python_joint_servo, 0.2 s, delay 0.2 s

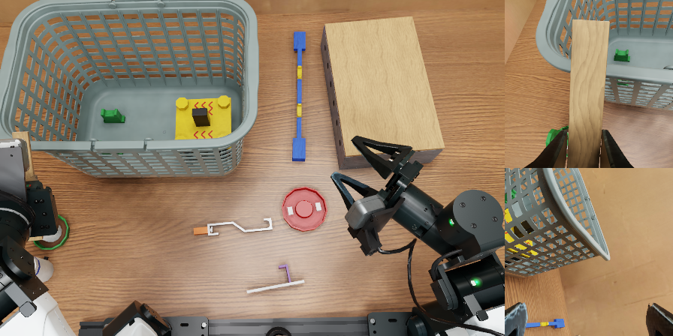R joints 16 37 24 9 -31 -66, 245 -91 291, 68 73 -6, 37 -26 89, 76. L joints 42 52 72 -63 17 33, 211 374 330, 71 25 -66, 15 -97 -21, 20. Camera 21 35 895, 34 3 -94, -2 -100 -4
right.servo_j([0.281, 0.639, 0.419, 0.151, -0.548, -1.148])
right.gripper.move(0.076)
left.servo_j([0.736, 0.901, 1.252, -1.102, 0.290, 0.569])
left.gripper.move(0.020)

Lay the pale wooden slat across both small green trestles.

right.gripper.move(0.077)
left.servo_j([0.510, 1.079, 1.395, -0.802, 0.271, 0.442])
left.gripper.move(0.000)
